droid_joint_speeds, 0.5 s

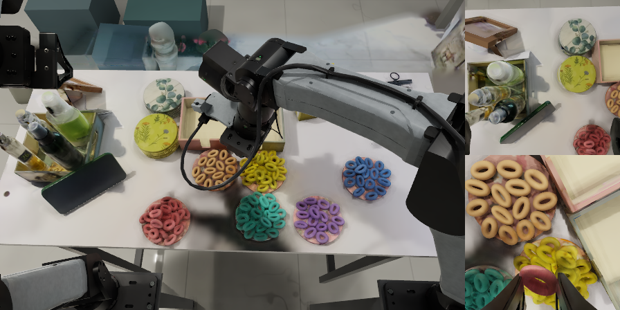R joints 52 126 110 -67 -5 -10, 272 56 97, 1 14 -99, 89 -46 -6, 24. L joints 13 76 98 -84 7 12, 273 352 325, 49 -1 -87, -1 -100 0, 98. Camera -23 52 679, 43 4 -90, 3 -100 -2

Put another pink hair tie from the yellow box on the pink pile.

[0.49, 0.33, 0.50, -0.11, 0.05, 0.80, 0.79, 0.00, 0.00, 0.00, 0.00, 0.00, 0.00, 0.00]
